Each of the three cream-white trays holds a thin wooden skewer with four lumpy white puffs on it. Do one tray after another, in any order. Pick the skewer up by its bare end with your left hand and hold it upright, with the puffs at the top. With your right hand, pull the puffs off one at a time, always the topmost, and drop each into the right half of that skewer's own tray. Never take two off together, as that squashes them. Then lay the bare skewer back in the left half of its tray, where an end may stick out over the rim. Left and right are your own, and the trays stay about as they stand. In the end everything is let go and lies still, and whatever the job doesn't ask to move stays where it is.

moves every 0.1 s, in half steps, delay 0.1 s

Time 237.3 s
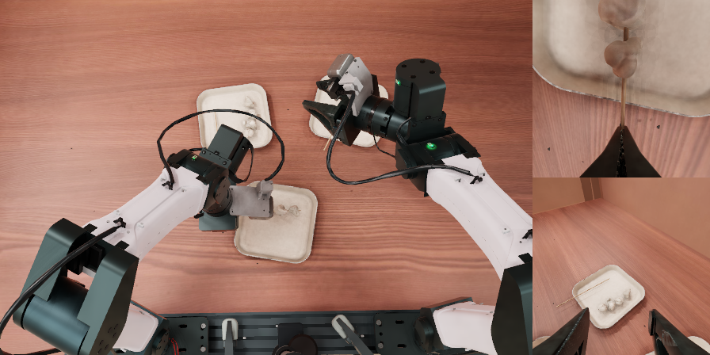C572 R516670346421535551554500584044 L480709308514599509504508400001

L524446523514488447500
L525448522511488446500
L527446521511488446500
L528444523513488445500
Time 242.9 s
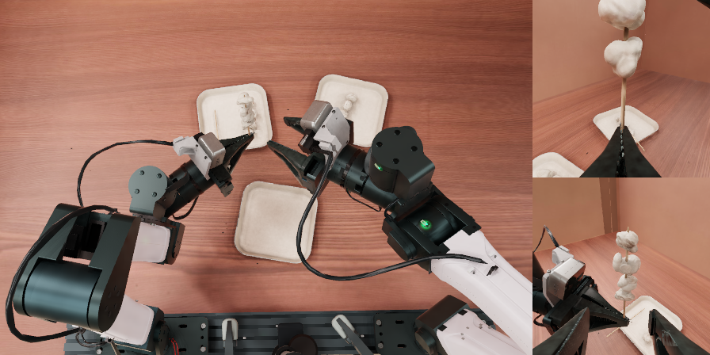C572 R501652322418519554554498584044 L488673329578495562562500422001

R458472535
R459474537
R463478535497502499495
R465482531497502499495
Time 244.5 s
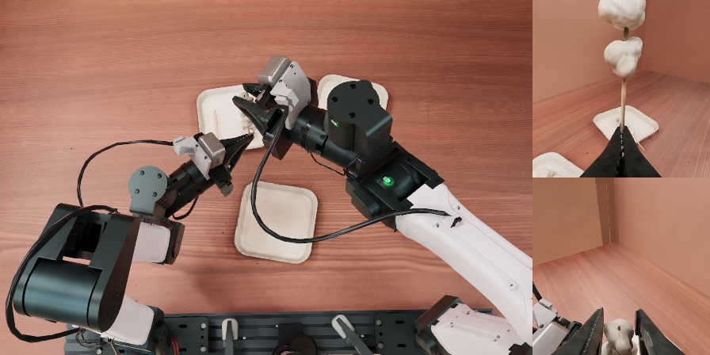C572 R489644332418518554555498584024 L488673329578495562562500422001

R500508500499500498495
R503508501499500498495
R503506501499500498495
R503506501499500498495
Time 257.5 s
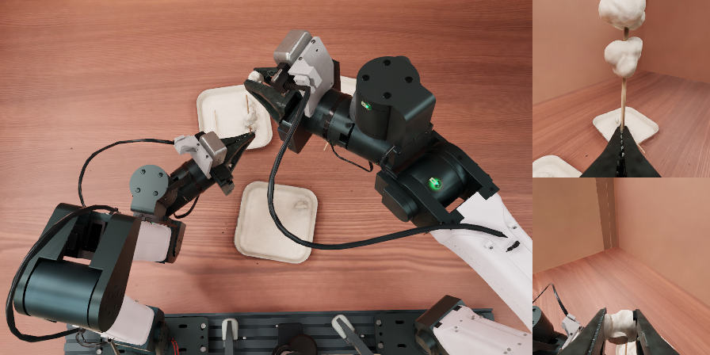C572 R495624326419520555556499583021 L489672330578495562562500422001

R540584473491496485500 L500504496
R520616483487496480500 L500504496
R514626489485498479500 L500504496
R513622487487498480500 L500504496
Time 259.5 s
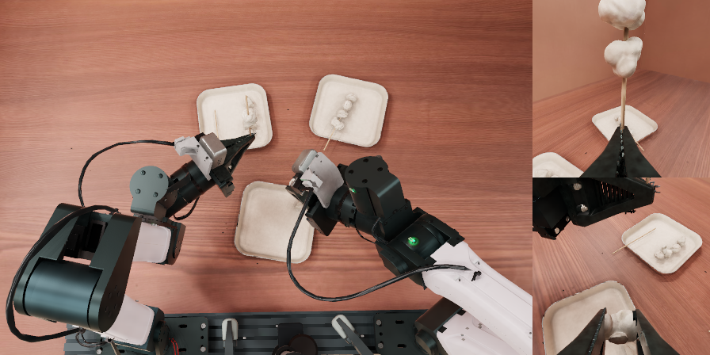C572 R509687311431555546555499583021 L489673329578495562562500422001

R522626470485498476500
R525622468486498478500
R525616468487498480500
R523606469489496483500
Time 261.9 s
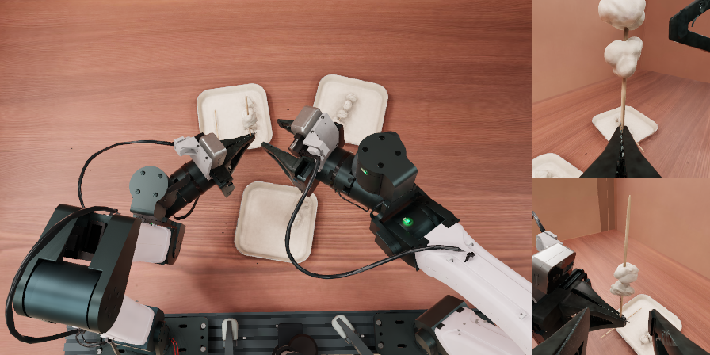C572 R499659324419518555556496583043 L489672329578495562562500422001

R473502521
R474504516
R473508514
R475510513
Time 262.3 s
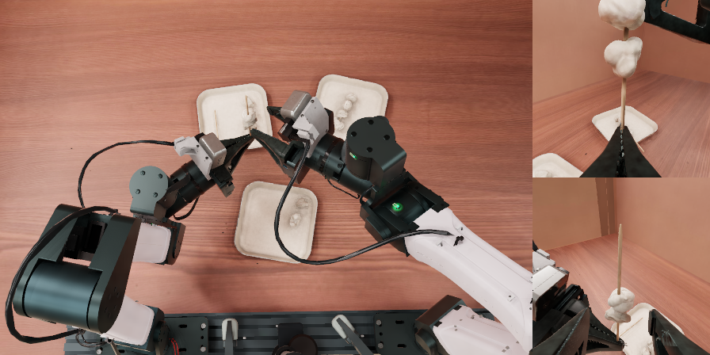C572 R495656328418517555555498583043 L489672329578495562562500422001

R478512514
R482514513
R482516513496500498495
R482516513496500498495
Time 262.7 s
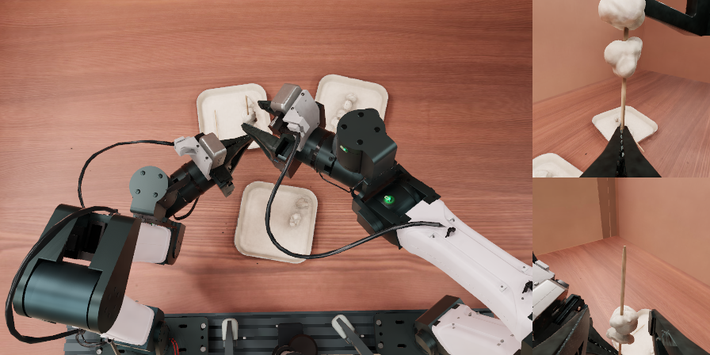C572 R492655329418517554554498584043 L489672329578495562562500422001

R482516513
R486512511
R491514508
R494516506
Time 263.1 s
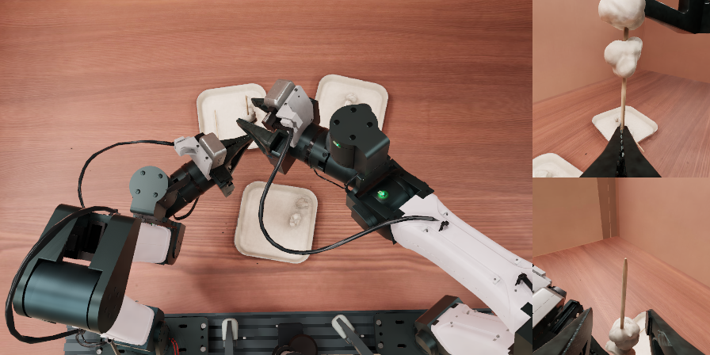C572 R490654330418517554554498584039 L489672329578495562562500422001

R496520505
R496520505
R496520505
R496520505
R496520505
R496516505
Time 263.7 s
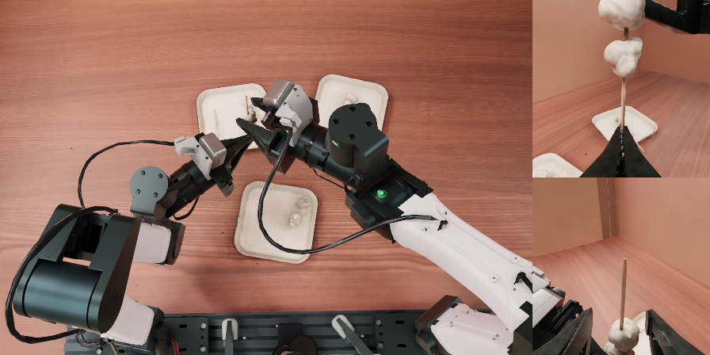C572 R490655331418518554554498584039 L489672329578495562562500422001

R498508504
R498504501
hold
hold
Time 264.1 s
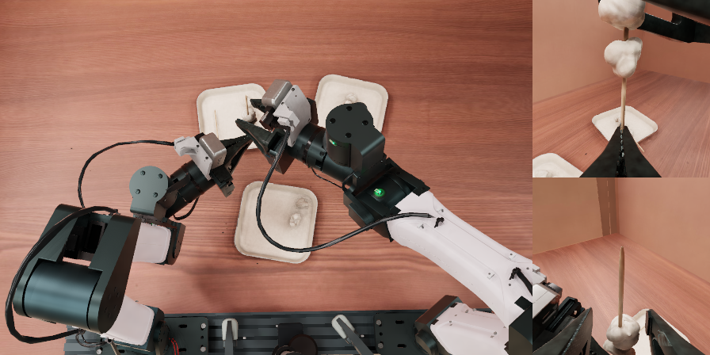C572 R490656331418519554554499584039 L489672329578495562562500422001

R500500500500500500495
R500500500500500500495
R500502500500500500495
R500500500500500500495
R500500500500500500495
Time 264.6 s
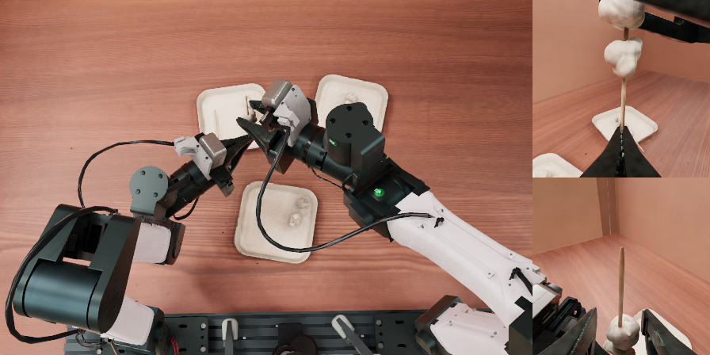C572 R490656331418519554554499584032 L489672329578495562562500422001

R500502500500500500495
R500500500500500500495
R500500500500500500495
R500500500500500500495
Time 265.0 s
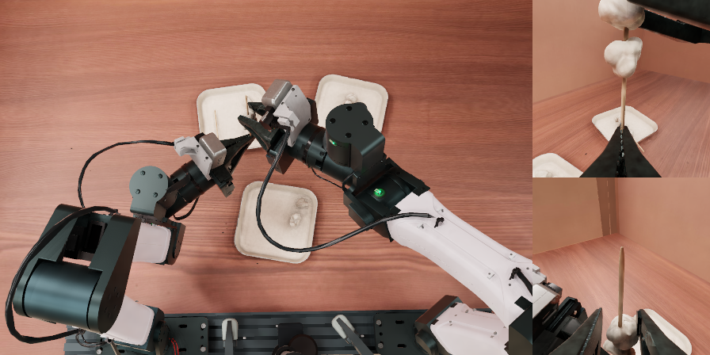C572 R490656331418519554554499584025 L489672329578495562562500422001

R500502500500500500495
R500500500500500500495
R500500500500500500495
R500500500500500500495
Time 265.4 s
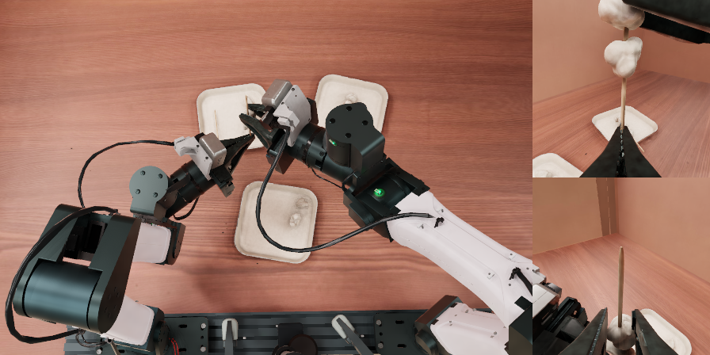C572 R490656331418519554555499584019 L489672329578495562562500422001

R500500500500500500495
R500500500500500500495
R499500498500500500509
R501472497
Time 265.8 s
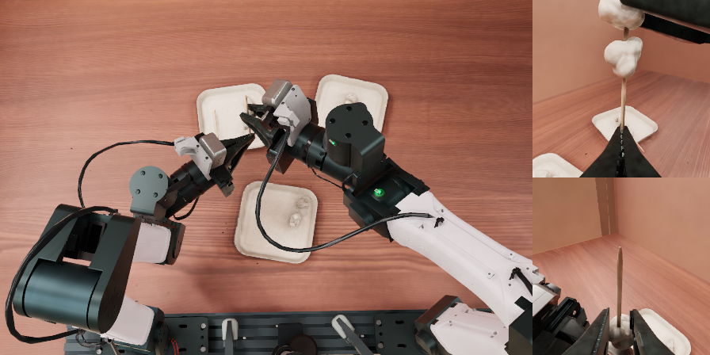C572 R490656331418519554555498584017 L489672329578495562562500422001

R502444496
R505414497
R507388496507500507500
R507368496511500510500
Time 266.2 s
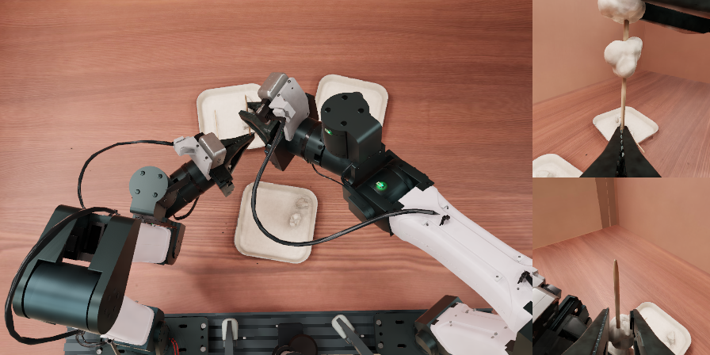C572 R490654331419526553555501584017 L489672329578495562562500422001

R507354496515500512500 L500506500
R509352495518500515500 L500508500
R509356495521500515500 L502510499
R514368492521500515500 L502512499
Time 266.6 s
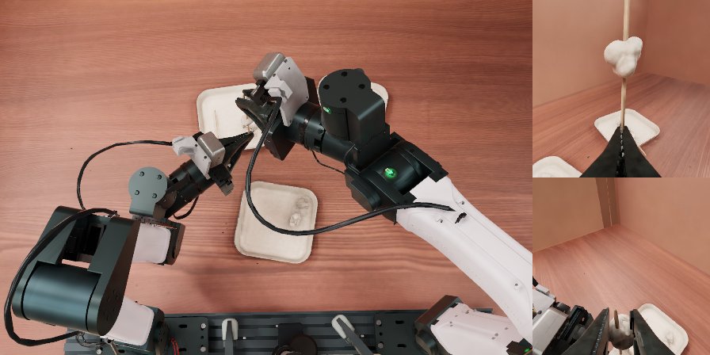C572 R489645332420530552555503584017 L488671329577494563563500423001

R519376488519500516500 L502512499
R532390480518500515500 L503512498
R544398473518500515500 L503512498
R560432460511500507500 L503510498
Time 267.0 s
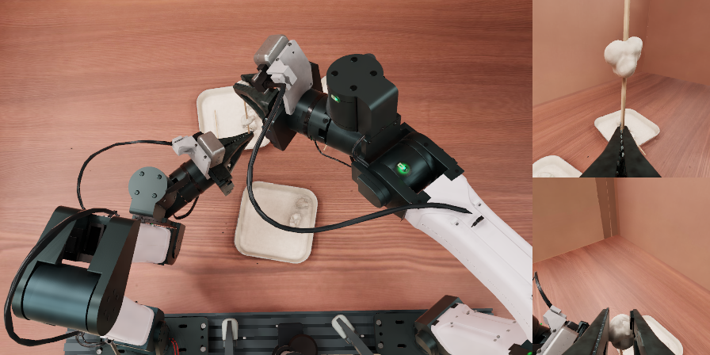C572 R490633331419524553555501584017 L488671329577494563563500423001

R568480458502500499500 L502510499
R559524462497498492500 L502510499
R547558462495498489500 L503508498
R529590468492496484500 L503510498
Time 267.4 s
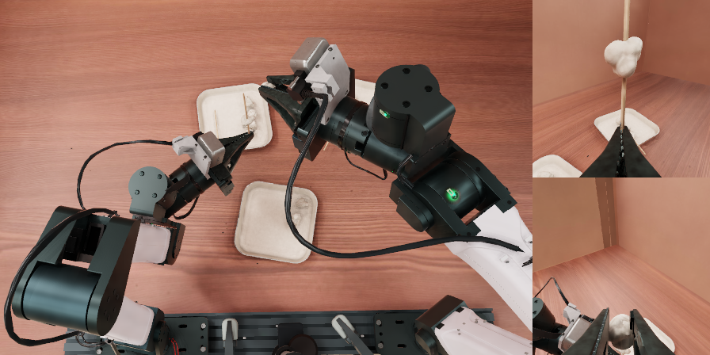C572 R499627323419521554555500583017 L488671329577494563563500423001

R521602473491498482500 L502508499
R519602474491498482500 L502508499
R520598476492500484500 L503508498
R518592472495498484500 L503508498
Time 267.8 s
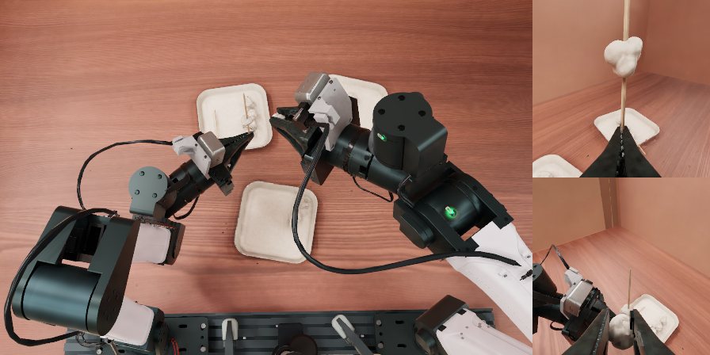C572 R502640320420530552555501584017 L488671329577494563563499423001

R515592472495498484500 L502508499
R514592470497498483500 L502508499
R515592472497500483500 L503508498
R517594471494500483500 L503508498
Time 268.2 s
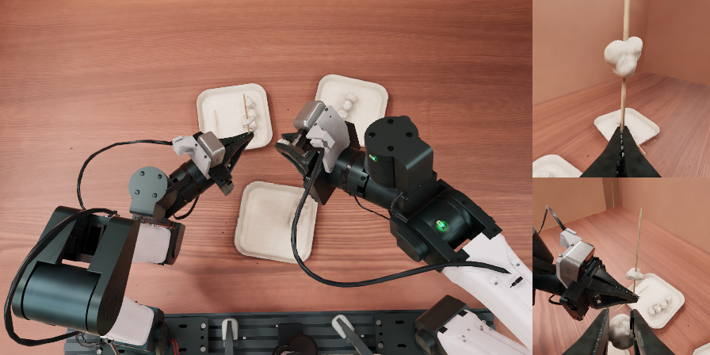C572 R503653316422538550555501584017 L488671329577494563563499423001

R517594471494500483500 L503508498
R517594471495498484500 L502508499
R517594471497498483500 L502508499
R517594471495498484500 L502508499
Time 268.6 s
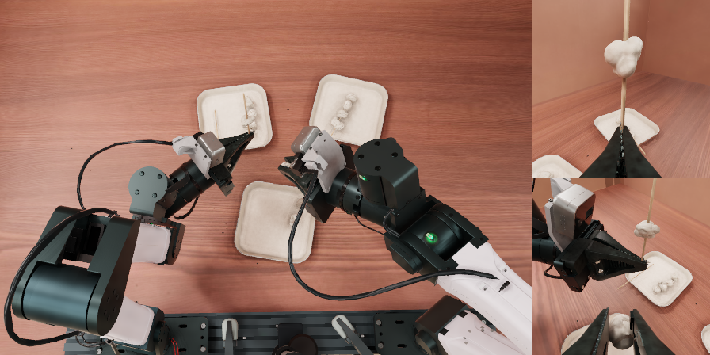C572 R505666312425545548555501584017 L488671329577494563563499423001

R517594471494498483500 L502508499
R519594470494500483500 L502508499
R519596470494500483500 L502508499
R520598471494500483500 L502508499
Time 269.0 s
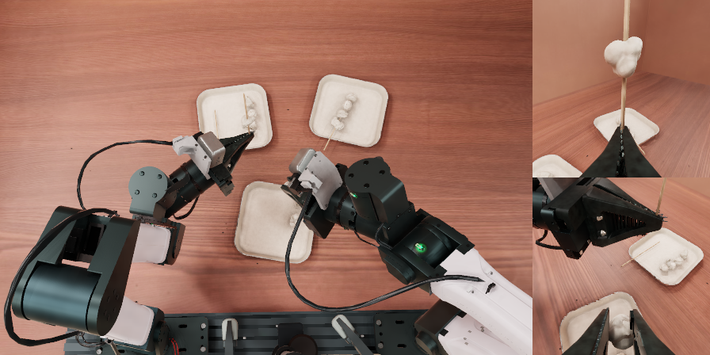C572 R507680307428553546554501584017 L488672329578495563563499422001

R520602471493500481500 L502506499
R521606469490498480500
R522608467490498480500
R522606467490500480500
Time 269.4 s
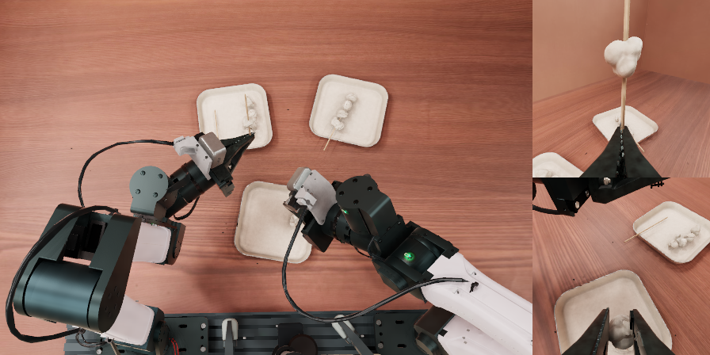C572 R508691304431558544554500584017 L489673329578495562563499422001

R524604466490500480500
R525602468489500483500
R526598470491500485500
R524590471492500486500
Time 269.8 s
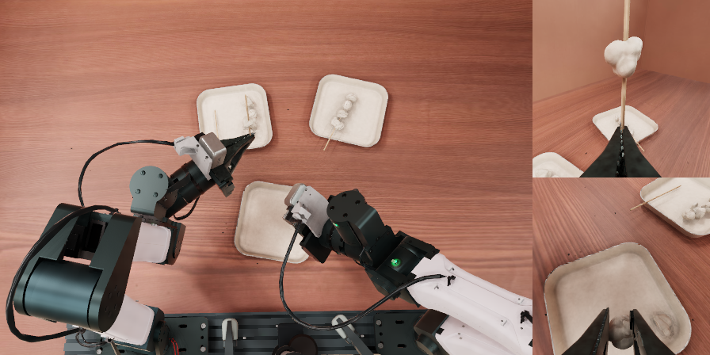C572 R509704301435563542553499584017 L489673329578495562562499422001

R524582471493502488500
R523558476492502491520
R525542480493502493520
R521526485495500496510
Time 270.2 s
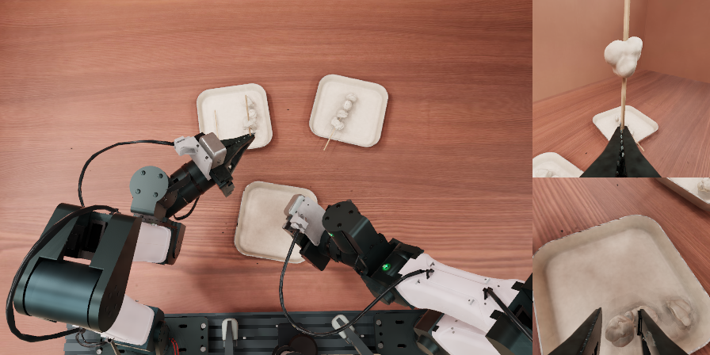C572 R509712299437566541554498584031 L489673329578495562562499422001

R519524486496500493500
R519524486494500494500
R519524486494500494500
R510482505503500505508
R502440527509500515508
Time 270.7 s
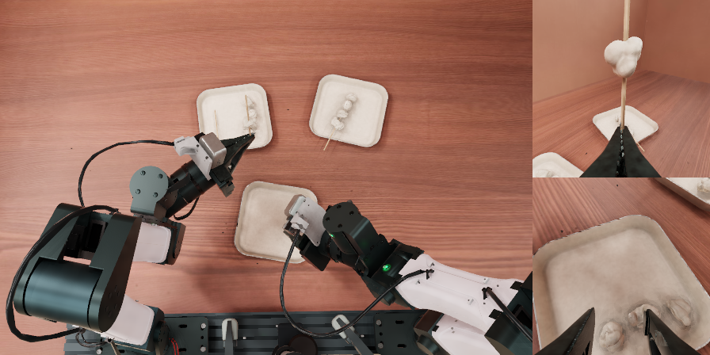C572 R510712299437565541554498584038 L489673329578495562562500422001

R493398546517500527500
R480372559523498533500
R476368557524494535500
R479374553523494533500
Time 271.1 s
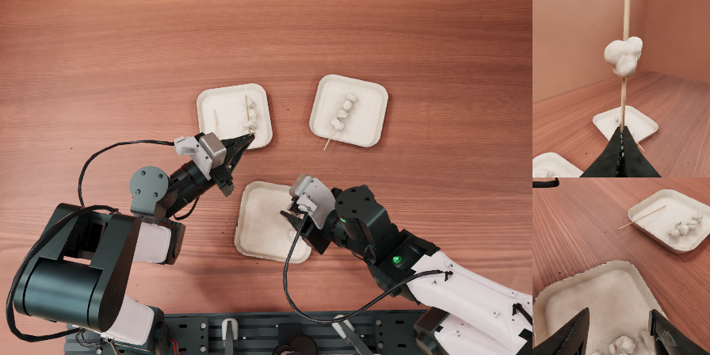C572 R507697307430552549557499582044 L489673329578495562562500422001

R479374550523492533500
R480370552524494535500
R475380551522494531500
R471400548516494526500
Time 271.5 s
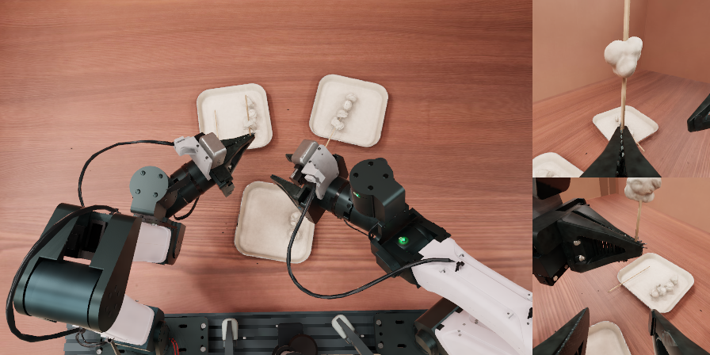C572 R503676318422531554556498583044 L489673329578495562562500422001

R470440539508496516500
R472464534502498511500
R478484525
R480490522
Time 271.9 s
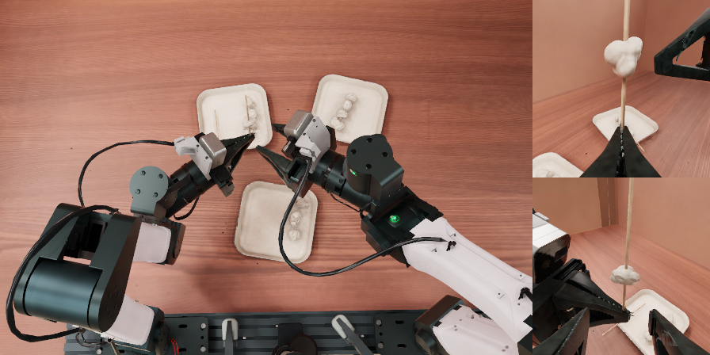C572 R497665325419520555555498583044 L489673329578495562562500422001

R480492517
R479492515
R480494513
R481494512
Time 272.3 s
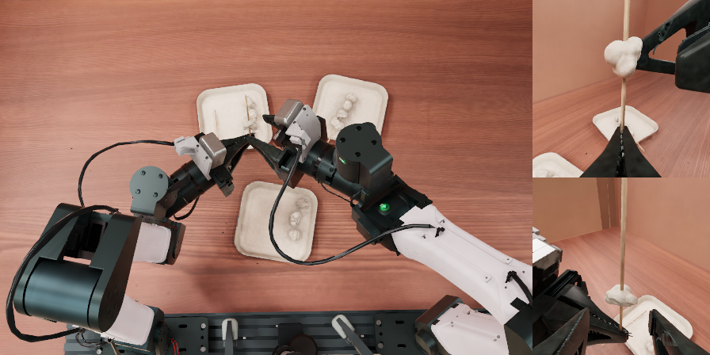C572 R493664328418520554555499584044 L489673329578495562562500422001

R485496509
R486496511503500501495
R487496513503500501495
R486496511
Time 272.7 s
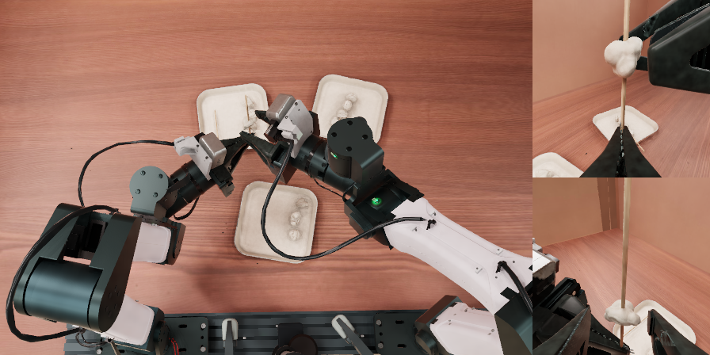C572 R491664330418519554555499584041 L489673329578495562562500422001

R490498506
R495496503
hold
hold
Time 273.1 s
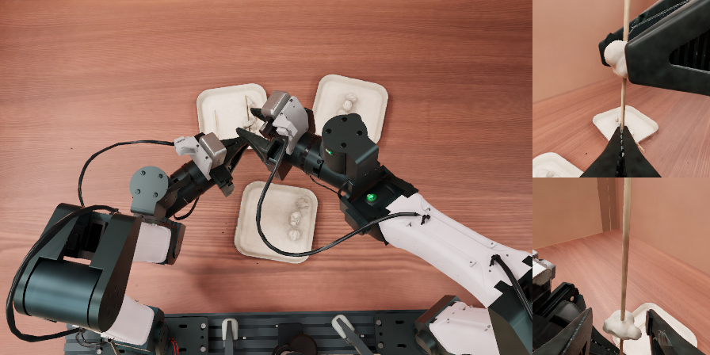C572 R489663331418519554554499584040 L489673329578495562562500422001

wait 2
R499500503500500500495
R498500501500500500495
R500500500500500500495
R500500500500500500495
R500500500500500500495
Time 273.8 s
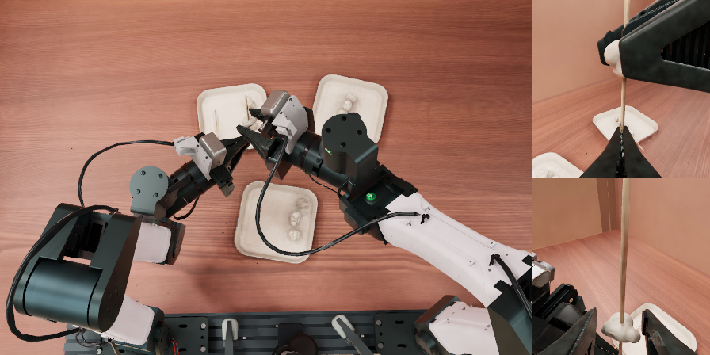C572 R489663331418519554555499584033 L489673329578495562562500422001

R500500500500500500495
R500500500500500500495
R500500500500500500495
R500500500500500500495
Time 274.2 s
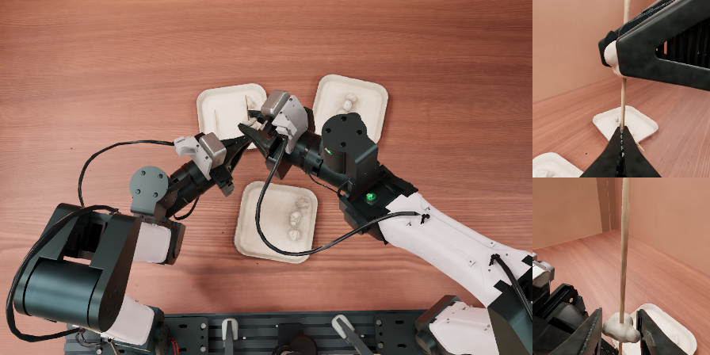C572 R489663331418519554555499584026 L489673329578495562562500422001

R500500500500500500495
R500500500500500500495
R500500500500500500495
R500500500500500500495
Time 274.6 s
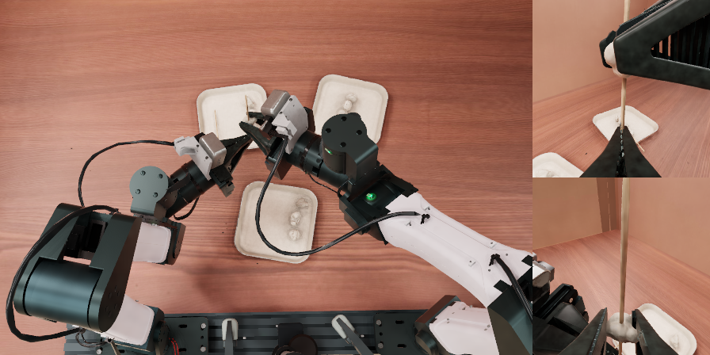C572 R489663331418519554555499584019 L489673329578495562562500422001

R500500500500500500495
R500500500500500500495
R500500500500500500495
R500500500500500500495
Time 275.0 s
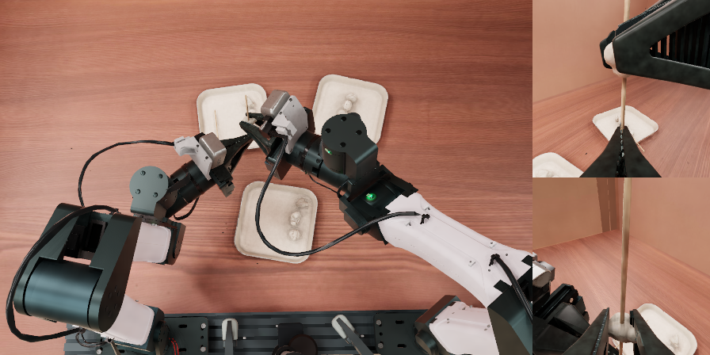C572 R489663331418519554555499584017 L489673329578495562562500422001

R502472499500500500509
R504446500
R506416499
R508390497508500505500
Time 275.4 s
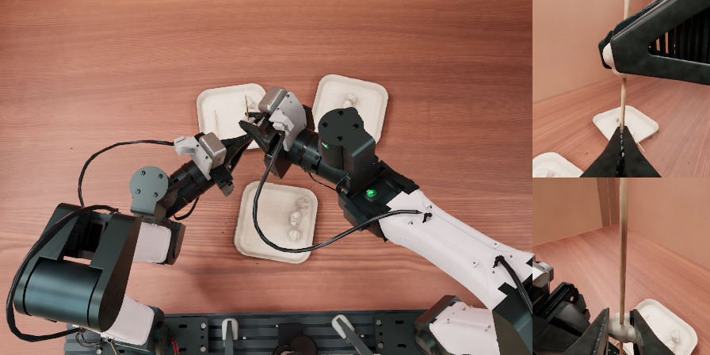C572 R489663331419524553554500584017 L489673329578495563563500422001

R508372497512500509500
R508358497515500512500
R509342499518500515500 L500504500
R511334498519500516500 L500504500
